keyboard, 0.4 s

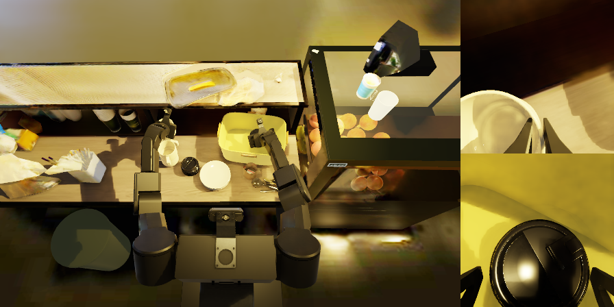R 132 1217 798, -22 76 61, 94 0 34, 99. L -305 1097 782, 24 71 67, 94 2 -35, 10. Camera 1280, -2 87 50, 100 2 0

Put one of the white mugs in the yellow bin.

R> d1 r69 s46 q1 l9 L> d64 r41 s13 i6 e4 j2 x10
